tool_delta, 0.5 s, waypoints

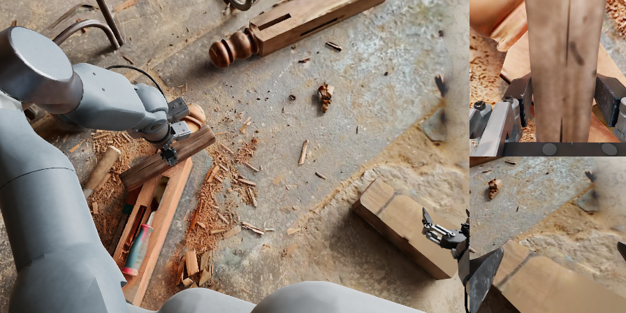R 502 952 202, 4 57 82, 100 -1 -4, 101. L -186 1079 375, 2 100 -4, 53 -4 -85, 49. Camera 1199, 0 94 33, 100 0 0

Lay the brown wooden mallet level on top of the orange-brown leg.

R500500500500500500497 L500500496500500500465
